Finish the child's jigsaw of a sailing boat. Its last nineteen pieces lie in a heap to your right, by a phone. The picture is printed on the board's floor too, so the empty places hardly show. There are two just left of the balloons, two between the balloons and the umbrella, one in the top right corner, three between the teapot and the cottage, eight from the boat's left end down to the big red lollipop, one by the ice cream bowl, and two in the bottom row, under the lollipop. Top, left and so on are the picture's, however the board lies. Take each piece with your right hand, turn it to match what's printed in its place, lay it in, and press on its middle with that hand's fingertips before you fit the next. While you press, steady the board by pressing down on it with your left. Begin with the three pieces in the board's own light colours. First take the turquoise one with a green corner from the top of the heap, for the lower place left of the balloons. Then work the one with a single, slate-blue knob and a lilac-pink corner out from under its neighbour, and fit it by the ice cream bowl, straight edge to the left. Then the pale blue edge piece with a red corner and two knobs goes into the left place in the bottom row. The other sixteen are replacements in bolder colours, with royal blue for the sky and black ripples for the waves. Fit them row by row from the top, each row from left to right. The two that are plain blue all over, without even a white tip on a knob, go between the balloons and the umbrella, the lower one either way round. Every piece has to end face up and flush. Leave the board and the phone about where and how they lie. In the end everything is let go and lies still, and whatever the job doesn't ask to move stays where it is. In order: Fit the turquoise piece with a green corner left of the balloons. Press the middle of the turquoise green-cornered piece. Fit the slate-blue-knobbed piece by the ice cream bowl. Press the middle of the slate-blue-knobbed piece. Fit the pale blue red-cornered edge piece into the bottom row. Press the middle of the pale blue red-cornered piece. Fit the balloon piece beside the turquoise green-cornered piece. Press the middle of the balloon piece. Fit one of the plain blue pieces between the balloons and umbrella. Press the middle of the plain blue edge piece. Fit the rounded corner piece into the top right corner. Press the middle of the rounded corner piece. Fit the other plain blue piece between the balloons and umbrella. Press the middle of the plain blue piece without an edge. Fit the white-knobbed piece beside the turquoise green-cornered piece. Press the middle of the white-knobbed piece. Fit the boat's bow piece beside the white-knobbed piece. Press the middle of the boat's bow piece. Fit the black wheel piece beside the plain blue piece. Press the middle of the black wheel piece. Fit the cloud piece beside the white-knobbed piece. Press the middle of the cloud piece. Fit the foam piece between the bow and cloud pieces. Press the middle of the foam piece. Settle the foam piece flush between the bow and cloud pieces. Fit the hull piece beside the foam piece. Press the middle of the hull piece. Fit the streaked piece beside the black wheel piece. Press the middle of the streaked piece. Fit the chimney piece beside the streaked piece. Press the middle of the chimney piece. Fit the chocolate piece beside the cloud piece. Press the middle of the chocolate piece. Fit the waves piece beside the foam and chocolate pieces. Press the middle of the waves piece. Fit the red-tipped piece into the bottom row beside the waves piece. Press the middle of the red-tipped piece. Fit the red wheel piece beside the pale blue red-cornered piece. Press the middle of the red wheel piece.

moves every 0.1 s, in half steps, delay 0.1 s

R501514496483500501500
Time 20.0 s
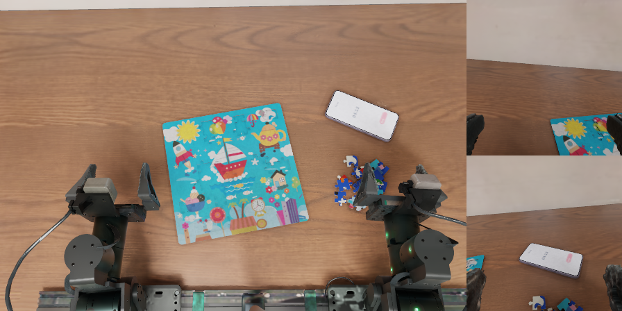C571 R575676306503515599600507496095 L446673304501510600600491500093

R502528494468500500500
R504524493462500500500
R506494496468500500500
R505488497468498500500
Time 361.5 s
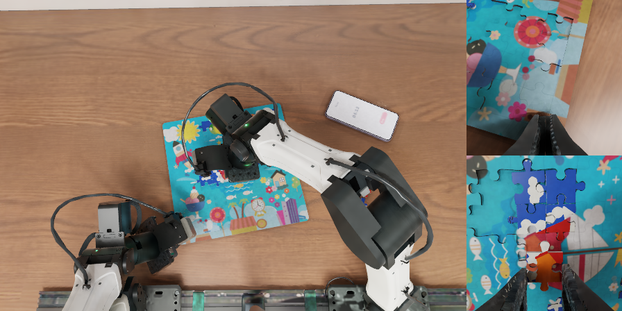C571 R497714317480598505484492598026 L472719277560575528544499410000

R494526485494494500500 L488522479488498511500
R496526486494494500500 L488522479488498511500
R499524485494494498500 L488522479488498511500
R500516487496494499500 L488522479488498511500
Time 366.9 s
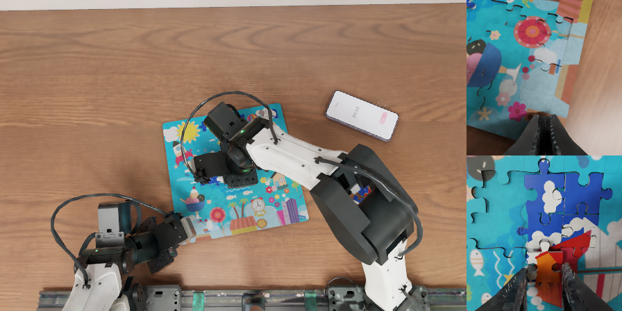C571 R496719314480598502480494598029 L472719277560575528544499410000

R497494501 L488522479488498511500
R497490501502500501500 L488522479488498511500
R492488499 L488522479488498511500
R486488497 L488522479488498511500
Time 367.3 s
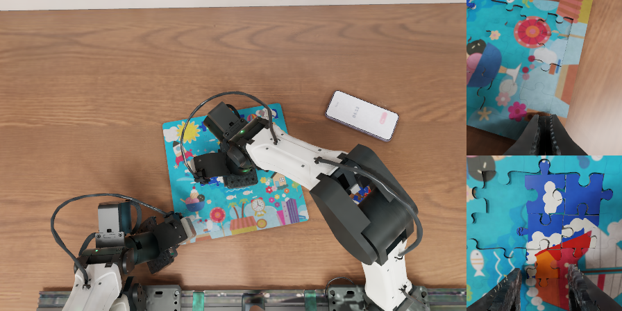C571 R495720314480598502480494598036 L472719277560575528544499410000

R488488498 L488522479488498511500
R487488502 L488522479488498511500
R486488504 L488522479488498511500
R488486504 L488522479488498511500
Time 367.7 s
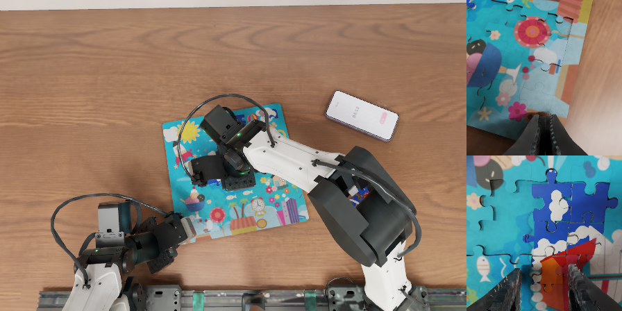C571 R494720313481598502479494598036 L472719277560575528544499410000

R489486507 L488522479488498511500
R491486509 L488522479488498511500
R491486509 L488522479488498511500
R491486509 L488522479488498511500
R491486509 L488522479488498511500
R490486511 L488522479488498511500
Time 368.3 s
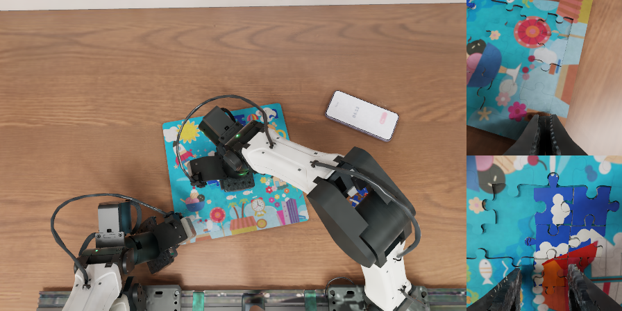C571 R494719312481598502480494598036 L472719277560575528544499410000

R493490508 L488522479488498511500
R497494503 L488522479489498509500
L488522479488498511500
L488522479488498511500
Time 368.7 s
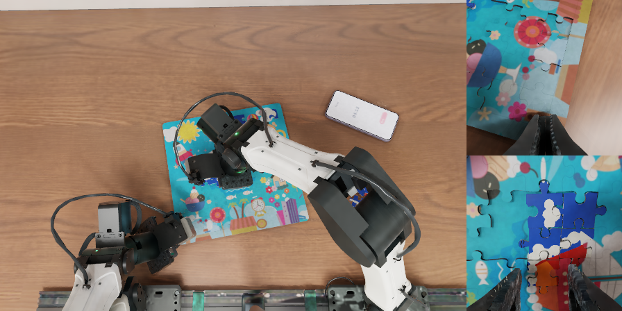C571 R493718313480598503480493598036 L472719277560575528544499410000

L488522479488498511500
L488522479489498509500
R500502500500500500464 L488522479488498511500
R500504500500500500464 L488522479488498511500
R500506500499500497489 L488522479488498511500
R503510499 L488522479488498511500
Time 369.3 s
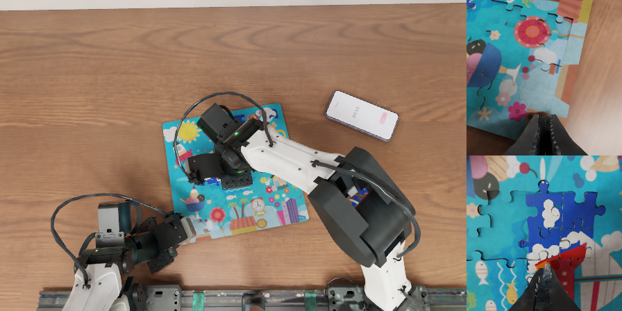C571 R493718313480598503480493598000 L472719277560575528544499410000

R503512499 L488522479488498511500
R506514496497500497500 L488522479488498511500
R507518492495500496500 L488522479488498511500
R509522492495500496500 L488522479488498511500
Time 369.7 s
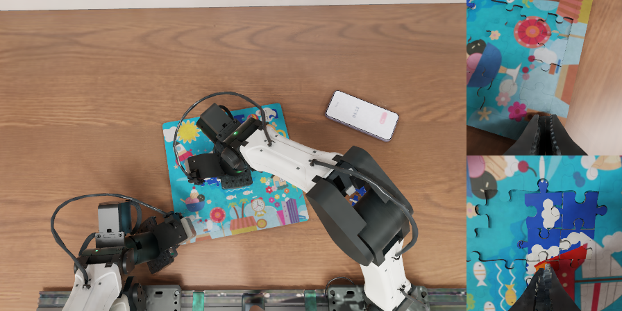C571 R493719313481598502480494598000 L472719277560575528544499410000

R507522492495500496500 L488522479488498511500
R509524491495500496500 L488522479488498511500
R509522492495500496500 L488522479488498511500
R509526491494500494500 L488522479488498511500
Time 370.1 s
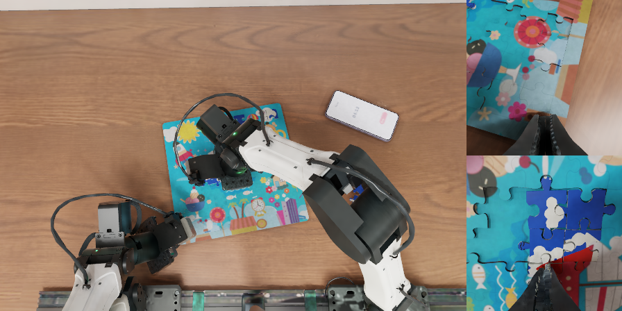C571 R493720313482598501480495598000 L472719277560575528544499410000

R512528489494500494500 L488522479488498511500
R512528489494500494500 L488522479488498511500
R512528489494500494500 L488522479488498511500
R512528489494500494500 L488522479488498511500
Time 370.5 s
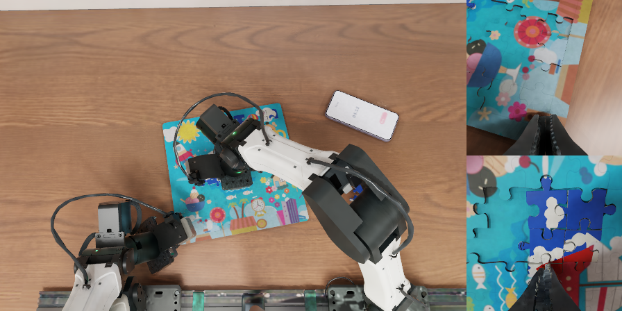C571 R493720313482598501480495598000 L472719277560575528544499410000

R512528489496500494500 L488522479488498511500
R510528489495500496500 L488522479488498511500
R512528489496500494500 L488522479488498511500
R512528489496500494500 L488522479488498511500
R512528489495500496500 L488522479488498511500
R512528489495500496500 L488522479488498511500
R512528489496500494500 L488522479488498511500
R512528489496500494500 L488522479488498511500
R512528489496500494500 L488522479488498511500
R512528489496500494500 L488522479488498511500
R504510495499500497500 L488522479488498511500
R497492503502500501500 L488522479488498511500
R494476506504500506500 L488522479488498511500
R491460509508500509500 L488522479488498511500
R488450511509500509500 L488522479489498509500
R485442512511500512500 L488522479488498511500
R499436510511516510540 L488522479488498511500
R510432508511532510540 L488522479488498511500
R533430502509546509534 L488522479488498511500
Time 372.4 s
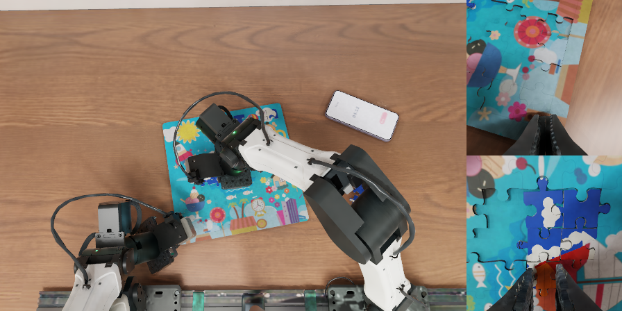C571 R493718314482598503484494598028 L472719277560575528544499410000

R554440495506552506512 L488522479488498511500
R568448493504556506506 L488522479488498511500
R571454496506558506500 L488522479488498511500
R576456500506560506500 L488522479488498511500
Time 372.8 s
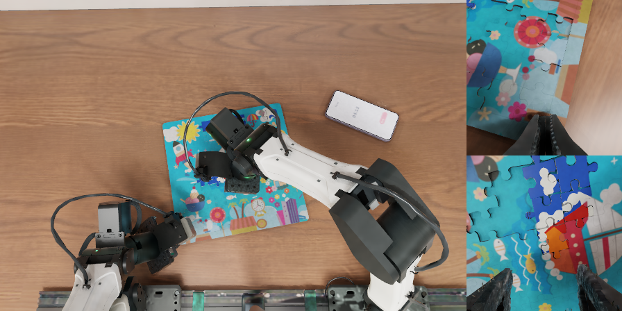C571 R500713311483598508506493600051 L472719277560575528544499410000

R578460501507560504500 L488522479488498511500
R578464499507560504500 L488522479488498511500
R578468499506560506500 L488522479488498511500
R580470499506560506500 L488522479488498511500
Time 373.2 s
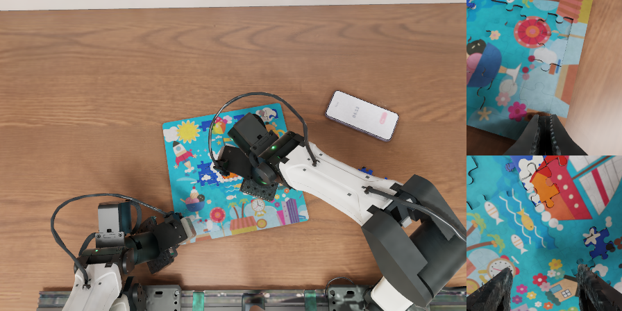C571 R512711309487598512534493594051 L472719277560575528544499410000

R580472499506560506500 L488522479488498511500
R579476497506560506500 L488522479488498511500
R580478495507560504500 L488522479488498511500
R580482493505560504500 L488522479488498511500
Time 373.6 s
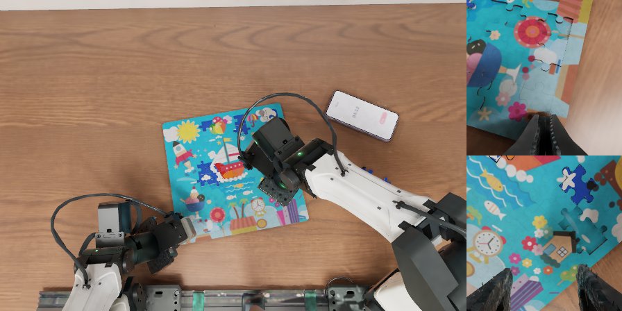C571 R524709307491598515559493580051 L472719277560575528544499410000

R580482493505560504500 L488522479488498511500
R583486490505560504500 L488522479488498511500
R584488488505558504500 L488522479488498511500
R584492488505558504500 L488522479488498511500
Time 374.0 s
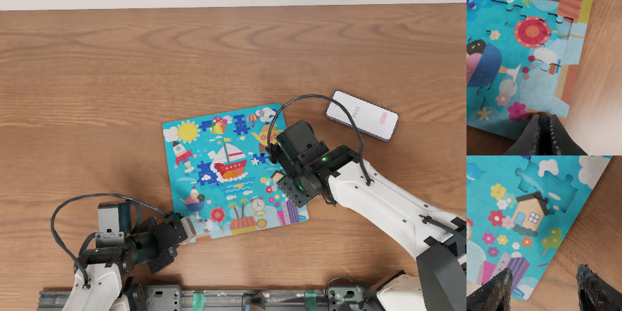C571 R536709306495598518580493559051 L472719277560575528544499410000

R582494487506558502500 L488522479488498511500
R583496485504558501500 L488522479488498511500
R583498485506556502500 L488522479488498511500
R583502485506556502500 L488522479488498511500
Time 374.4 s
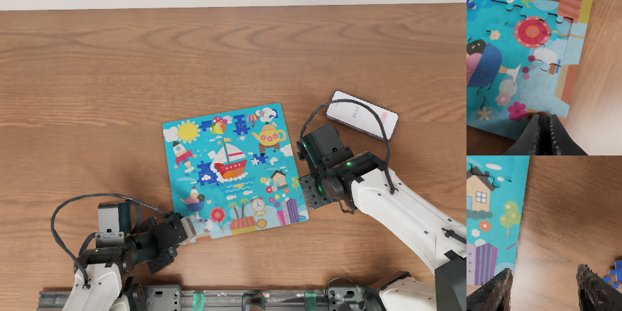C571 R548710304500598518594494534051 L472719277560575528544499410000

R581506485506556502500 L488522479488498511500
R577510485506556502500 L488522479488498511500
R570510487508552503500 L488522479488498511500
R551504492508540501500 L488522479488498511500
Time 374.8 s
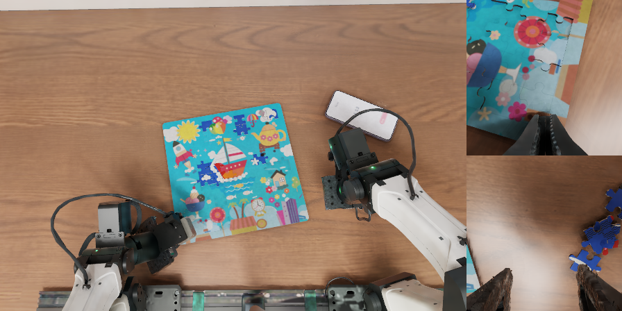C571 R560712301505599515600494506051 L472719277560575528544499410000

R544504496508536501500 L488522479488498511500
R539506498508534501500 L488522479488498511500
R540510494508532501500 L488522479488498511500
R532508492506526500500 L488522479488498511500
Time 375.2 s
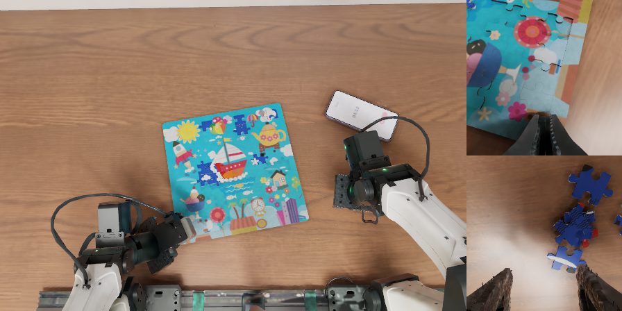C571 R565714300507599515599495488051 L472719277560575528544499410000

R528510492504532499500 L488522479488498511500
R523508495504538499500 L488522479488498511500
R523510495504538499500 L488522479488498511500
R519512494505528497500 L488522479488498511500
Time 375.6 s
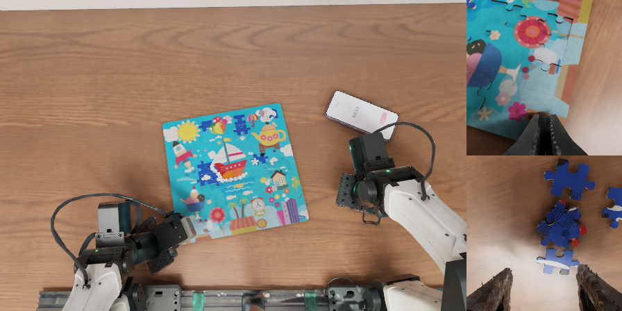C571 R568716300509599515596495474051 L472719277560575528544499410000

R517514493505518497500 L488522479488498511500
R516514490503510497500 L488522479488498511500
R513512492501506496500 L488522479488498511500
R513506492 L488522479488498511500
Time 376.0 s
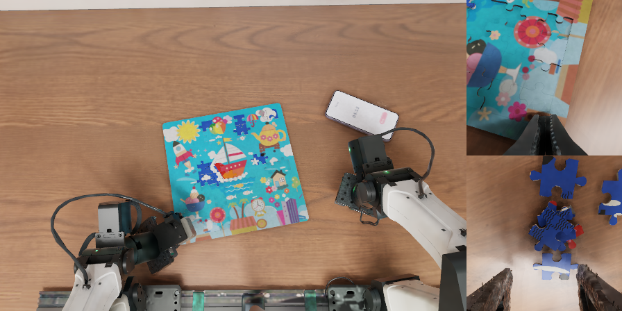C571 R568718300510598515594496466051 L472719277560575528544499410000

R513502494 L488522479490498511500
R513500494 L488522479488498511500
R513500494 L488522479488498511500
R510500495 L488522479488498511500
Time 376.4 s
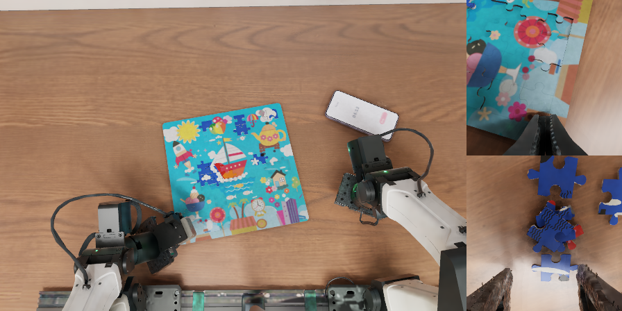C571 R569719299510598514594495466051 L472719277560575528544499410000

R509498497 L488522479488498511500
R506496502 L488522479490498511500
R503494503 L488522479488498511500
R501494503 L488522479488498511500
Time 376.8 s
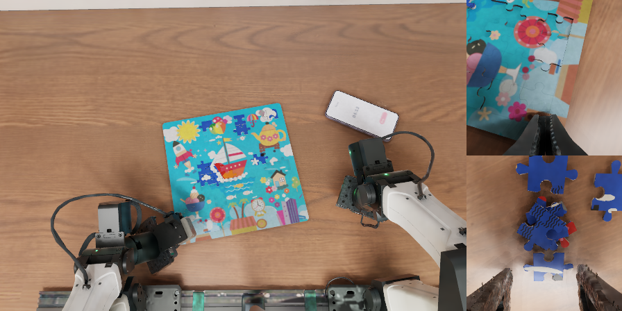C571 R570719298512598514593494465051 L472719277560575528544499410000

L488522479488498511500
L488522479488498511500
L488522479488498511500
L488522479488498511500
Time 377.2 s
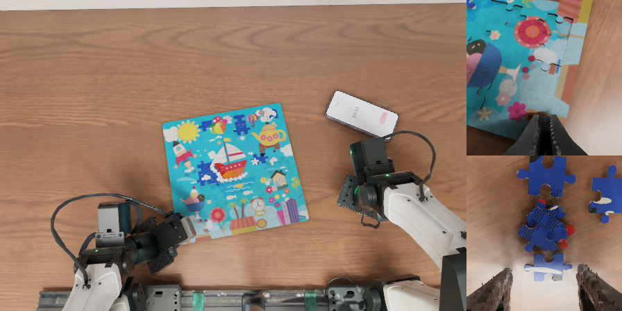C571 R570718299512598516593494464051 L472719277560575528544499410000

R503506499 L488522479488498511500
R504512499 L488522479488498511500
R504514499 L488522479488498511500
R503516497 L488522479488498511500
R501520496 L488522479488498511500
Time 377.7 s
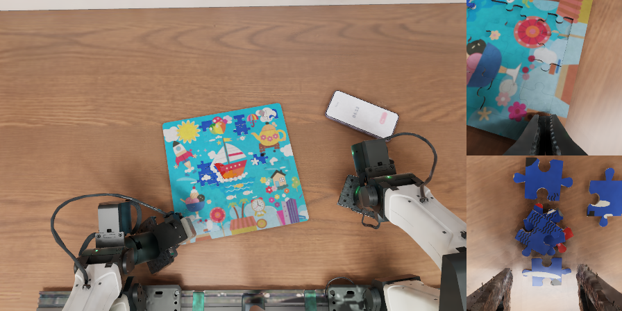C571 R571719299512598517593495463051 L472719277560575528544499410000

R500520494 L488522479488498511500
R500516494494498500500 L488522479488498511500
R500512494494498500500 L488522479488498511500
R499510496 L488522479488498511500
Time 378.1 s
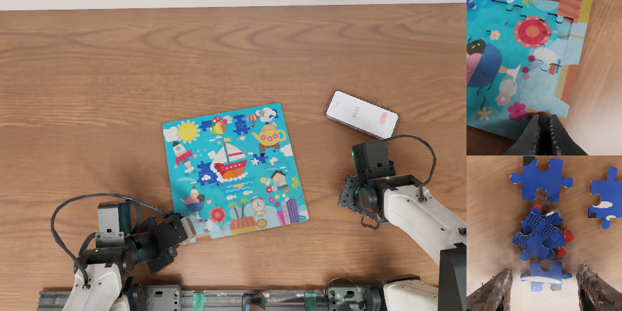C571 R571721299512598517593495462051 L472719277560575528544499410000

R497508495 L488522479488498511500
R497508495 L488522479488498511500
R499506497 L488522479488498511500
R498504499 L488522479488498511500
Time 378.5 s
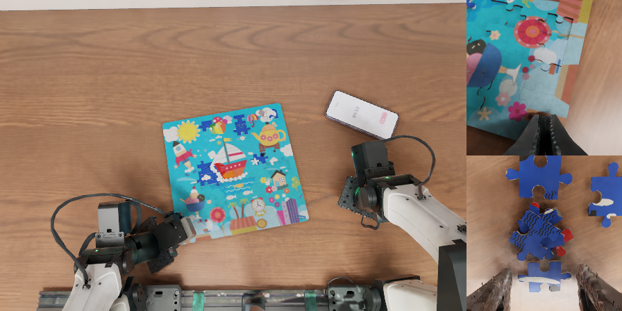C571 R571721299512598516593495462051 L472719277560575528544499410000

L488522479488498511500
L488522479488498511500
L488522479488498511500
L488522479488498511500
L488522479488498511500
R498502499499498502487 L488522479488498511500
R498502499499498502487 L488522479488498511500
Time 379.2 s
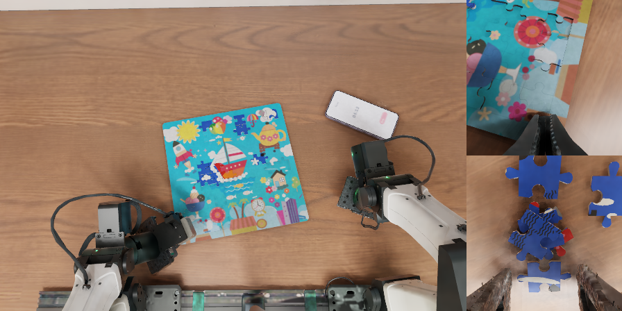C571 R571721299512598516593495463048 L472719277560575528544499410000

R498502499500498500493 L488522479488498511500
L488522479488498511500
L488522479488498511500
L488522479488498511500
R499492504504500501500 L488522479488498511500
R497484509509500503500 L488522479488498511500
R496470518516500503500 L488522479488498511500
R494456525522500503500 L488522479488498511500
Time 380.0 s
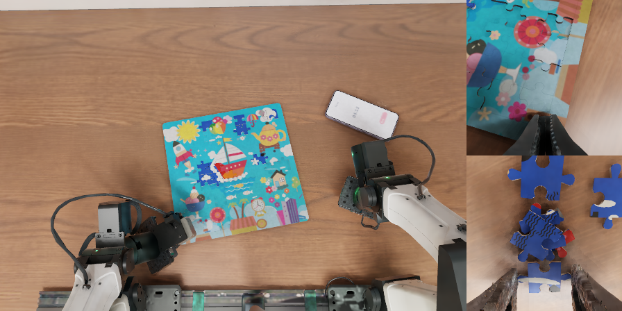C571 R571721299512598517593495463041 L472719277560575528544499410000

R494462523520500503500 L488522479488498511500
R497476516512500502500 L488522479488498511500
R497486508506500502500 L488522479488498511500
R497486508506500502500 L488522479488498511500
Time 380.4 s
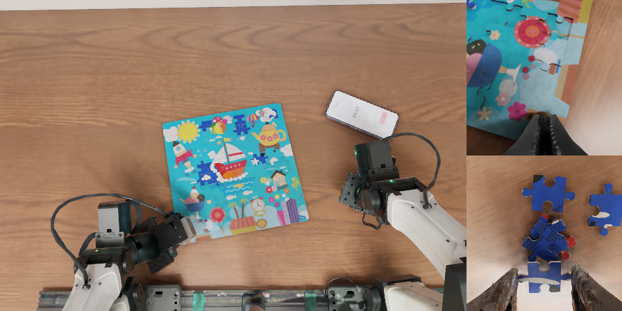C571 R570718301511597523593499463041 L472719277560575528544499410000

R497486508506500502500 L488522479488498511500
R497486508506500502500 L488522479488498511500
R498488506 L488522479488498511500
R499492504 L488522479488498511500
R499496502 L488522479488498511500
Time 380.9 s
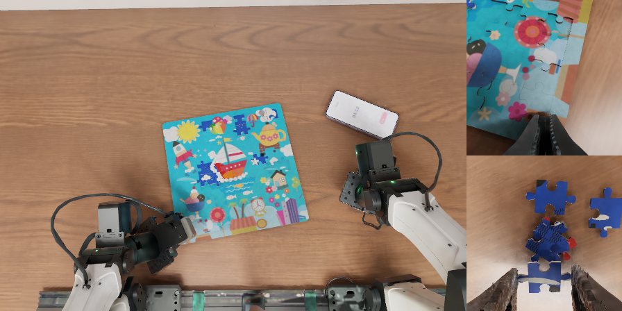C571 R570717302510596525593500463041 L472719277560575528544499410000

L488522479488498511500
L488522479488498511500
L488522479488498511500
L488522479488498511500
R480486508498490499500 L488522479488498511500
R459472516496478499500 L488522479488498511500
R434464535501474498500 L488522479488498511500
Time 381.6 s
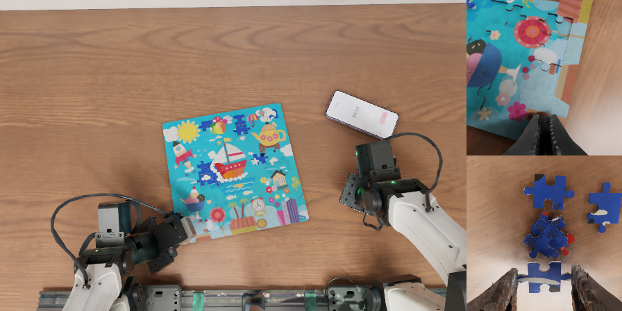C571 R570716301510597523594499465041 L472719277560575528544499410000

R417466548504474499500 L488522479488498511500
R415476541501478498500 L488522479488498511500
R445488526499488497500 L488522479488498511500
R444490530499490497500 L488522479488498511500
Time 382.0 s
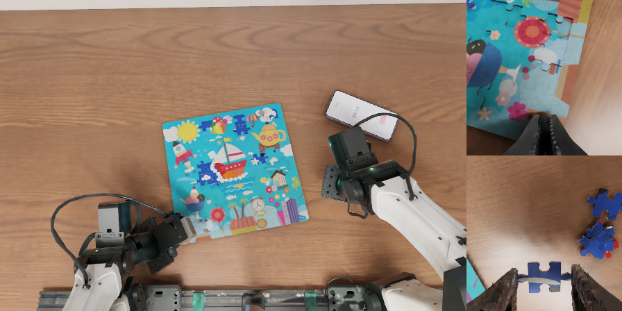C571 R557711306506597524598499480041 L472719277560575528544499410000

R434494533497488497500 L488522479488498511500
R417494540499484497500 L488522479488498511500
R439496530501490496500 L488522479488498511500
R440500529501490496500 L488522479488498511500
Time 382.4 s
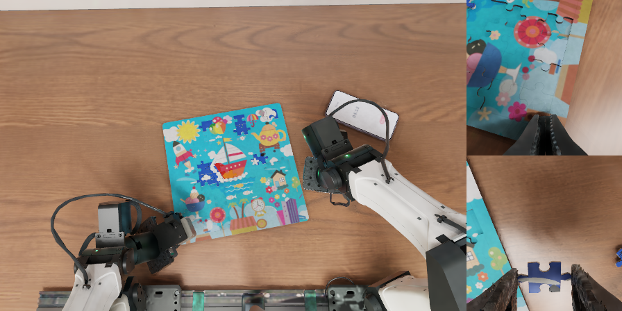C571 R547710310504597523599499490041 L472719277560575528544499410000

R433504530499488496500 L488522479488498511500
R418506536499484496500 L488522479488498511500
R441506527499490496500 L488522479488498511500
R446510524499490496500 L488522479488498511500
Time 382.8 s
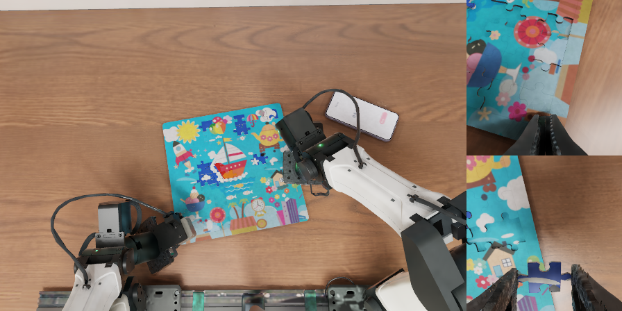C571 R536710314503597522600498498041 L472719277560575528544499410000

R448514525499488496500 L488522479488498511500
R443518525499486496500 L488522479488498511500
R449516521499486496500 L488522479488498511500
R461512516501490496500 L488522479488498511500
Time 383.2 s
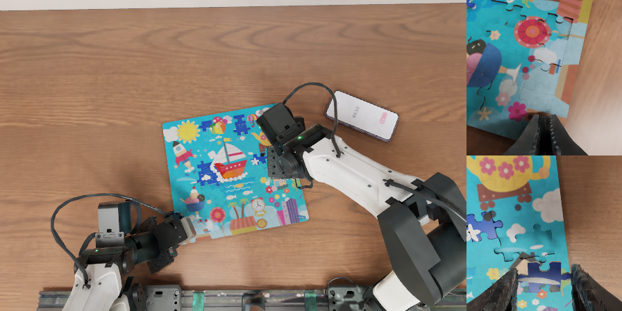C571 R529712317502598521600497504041 L472719277560575528544499410000

R468514513499486496500 L488522479488498511500
R473518512499484496500 L488522479488498511500
R473520512499482496500 L488522479488498511500
R473518510499482496500 L488522479488498511500
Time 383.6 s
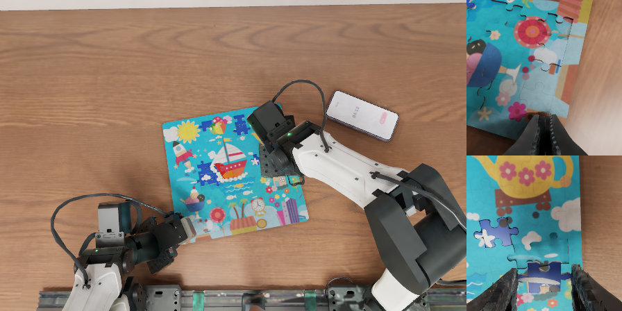C571 R526713319502598520599496509041 L472719277560575528544499410000

R473512510501484498500 L488522479488498511500
R475514511501488498500 L488522479488498511500
R478518510502492501500 L488522479488498511500
R480520508 L488522479488498511500
